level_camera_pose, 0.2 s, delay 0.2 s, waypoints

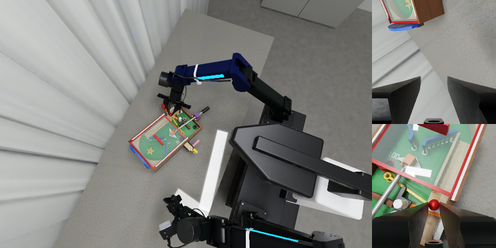R -76 874 309, -26 82 -52, -92 -5 38, 17. L -68 746 -102, -71 64 30, 29 65 -70, 37. Camera 962, 0 96 28, 100 0 0
R481718327474582448408495538017 L483686225429564530529565430037

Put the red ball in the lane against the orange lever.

R481719327474581448408495538015 L483686225429563530528565429037
